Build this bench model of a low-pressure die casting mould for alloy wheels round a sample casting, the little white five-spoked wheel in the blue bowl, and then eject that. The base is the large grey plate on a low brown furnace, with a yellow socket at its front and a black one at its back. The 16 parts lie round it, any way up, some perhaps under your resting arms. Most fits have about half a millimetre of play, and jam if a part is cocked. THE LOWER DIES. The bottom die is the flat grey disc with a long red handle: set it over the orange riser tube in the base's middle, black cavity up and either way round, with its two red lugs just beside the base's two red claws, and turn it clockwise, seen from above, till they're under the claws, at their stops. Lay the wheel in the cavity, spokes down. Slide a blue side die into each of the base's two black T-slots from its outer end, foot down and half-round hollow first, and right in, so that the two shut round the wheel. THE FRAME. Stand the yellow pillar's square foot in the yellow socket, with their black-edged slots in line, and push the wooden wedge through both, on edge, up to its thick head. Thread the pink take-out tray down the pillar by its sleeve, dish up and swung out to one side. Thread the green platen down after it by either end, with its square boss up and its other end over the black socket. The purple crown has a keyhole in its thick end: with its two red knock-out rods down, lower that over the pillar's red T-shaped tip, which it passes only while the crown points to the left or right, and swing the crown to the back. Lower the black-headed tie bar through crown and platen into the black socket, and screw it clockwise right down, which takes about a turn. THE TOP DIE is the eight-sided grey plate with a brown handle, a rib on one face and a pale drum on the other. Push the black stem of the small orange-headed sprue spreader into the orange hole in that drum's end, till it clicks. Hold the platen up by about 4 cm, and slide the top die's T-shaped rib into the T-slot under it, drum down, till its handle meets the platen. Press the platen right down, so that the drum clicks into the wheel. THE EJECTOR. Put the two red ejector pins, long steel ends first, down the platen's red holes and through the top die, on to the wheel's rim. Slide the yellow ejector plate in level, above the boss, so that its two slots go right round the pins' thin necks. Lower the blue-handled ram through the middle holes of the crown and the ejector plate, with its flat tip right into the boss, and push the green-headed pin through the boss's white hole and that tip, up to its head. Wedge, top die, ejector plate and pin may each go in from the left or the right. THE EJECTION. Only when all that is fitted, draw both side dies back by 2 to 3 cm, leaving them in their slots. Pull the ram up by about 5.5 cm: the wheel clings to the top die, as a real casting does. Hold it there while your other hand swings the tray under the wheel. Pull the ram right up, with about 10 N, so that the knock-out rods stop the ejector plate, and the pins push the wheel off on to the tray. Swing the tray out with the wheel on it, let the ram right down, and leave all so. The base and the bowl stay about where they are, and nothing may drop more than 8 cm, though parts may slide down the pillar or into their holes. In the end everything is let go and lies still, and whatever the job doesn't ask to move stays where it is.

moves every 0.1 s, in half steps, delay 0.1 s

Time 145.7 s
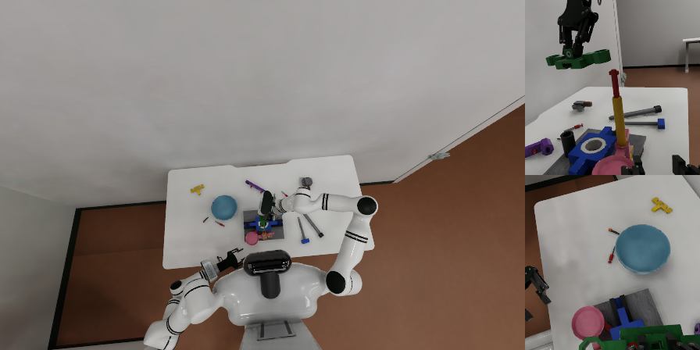C569 R503784307456590500509504600022e589694296 L479814264582531549548511413037e417749188

R499494488503484508490
R497494490503486506490
R495494489505480507490
R497496492501488506490
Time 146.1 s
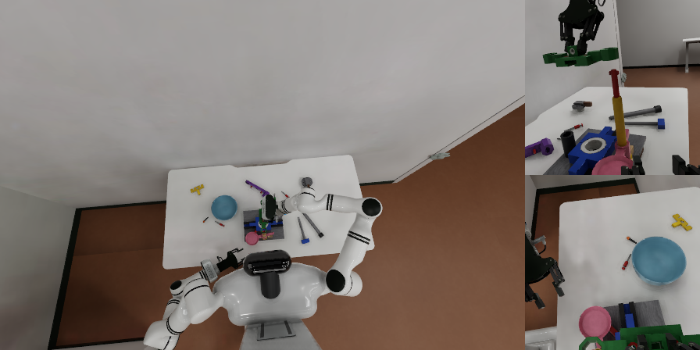C569 R502783305451587497493500600022e593697295 L479814264582531549548511413037e417749188

R500504496500498502490
R498510498500498502490
R498512496e502518502
R500506498
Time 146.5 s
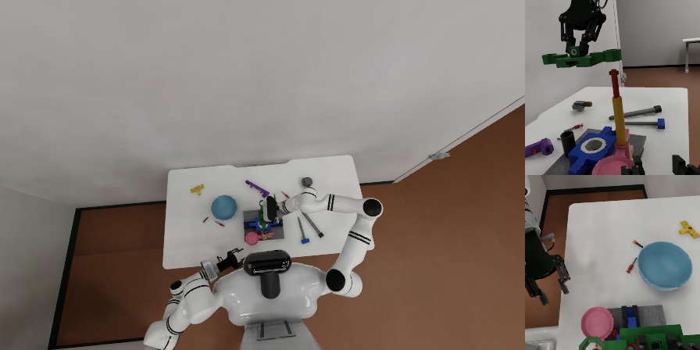C569 R502785304450586496492500600022e594699295 L479814264582531549548511413037e417749188

hold
hold
hold
R498508500
R498516500498498498490
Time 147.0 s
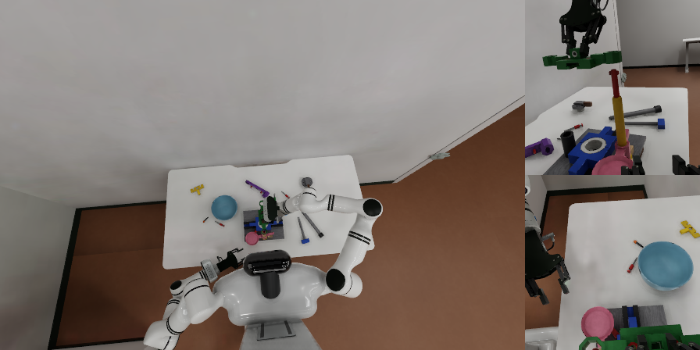C569 R502785304450586496492500600022e594700295 L479814264582531549548511413037e417749188

R498518502
R498516500
R500510500
R500510502
